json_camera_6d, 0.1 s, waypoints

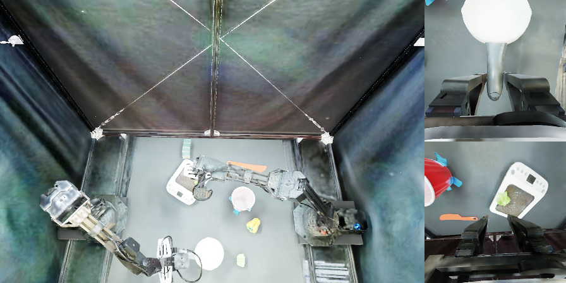R -37 150 1155, 0 36 93, -100 -8 4, 44. L -126 448 1034, 48 22 85, 11 94 -31, 23. Camera 1237, 2 -44 -90
{"right": {"position": [-0.037, 0.150, 1.155], "rotation": [-0.090, 0.931, -0.355, -0.996, -0.082, 0.035], "gripper": 0.044}, "left": {"position": [-0.126, 0.448, 1.034], "rotation": [0.868, -0.247, -0.430, 0.113, 0.943, -0.313], "gripper": 0.023}}

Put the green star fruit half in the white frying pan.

{"right": {"position": [-0.055, 0.163, 1.155], "rotation": [0.009, 0.900, -0.435, -1.000, 0.003, -0.013], "gripper": 0.061}, "left": {"position": [-0.128, 0.451, 1.037], "rotation": [0.873, -0.239, -0.425, 0.108, 0.945, -0.309], "gripper": 0.000}}
